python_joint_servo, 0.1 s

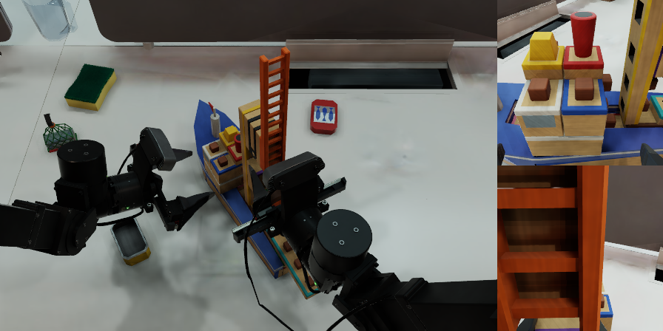R joints 42 99 37 62 13 -2, 372 -19 173, 87 49 -4, 49 -87 2, 31. L joints -12 108 46 43 47 18, 410 89 97, 47 -84 -26, -87 -49 0, 88. Camera -3 -8 719, 57 2 -82, 3 -100 0
right.servo_j([0.732, 1.723, 0.638, 1.087, 0.234, -0.040])
right.gripper.move(0.031)
left.servo_j([-0.214, 1.884, 0.798, 0.742, 0.813, 0.313])
left.gripper.move(0.088)

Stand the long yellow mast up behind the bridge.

right.servo_j([0.724, 1.733, 0.641, 1.138, 0.218, -0.041])
right.gripper.move(0.000)
left.gripper.move(0.089)
